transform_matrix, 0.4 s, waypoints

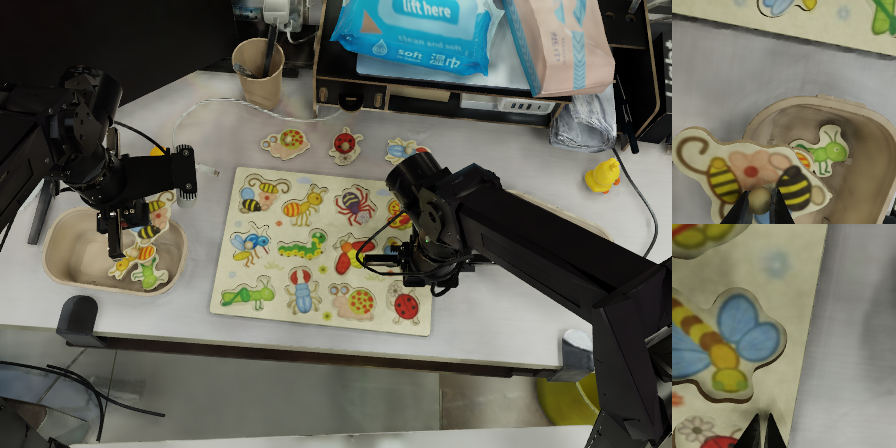R 284 -129 19, 0 0 -100, 3 -100 0, 0. L 333 242 95, 3 -17 -99, -99 -17 0, 11. Camera -3 -2 850, 40 -1 -91, 3 -100 2
right matrix: 0.999 0.033 0.000 0.284 0.033 -0.999 0.003 -0.129 0.000 -0.003 -1.000 0.019; gripper: 0.000
left matrix: 0.169 -0.985 0.031 0.333 -0.970 -0.172 -0.169 0.242 0.172 -0.001 -0.985 0.095; gripper: 0.011

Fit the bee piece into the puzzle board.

right matrix: 0.999 0.032 -0.001 0.284 0.032 -0.999 0.004 -0.129 -0.001 -0.004 -1.000 0.019
left matrix: -0.049 -0.998 0.051 0.360 -0.994 0.043 -0.104 0.198 0.101 -0.056 -0.993 0.088; gripper: 0.000
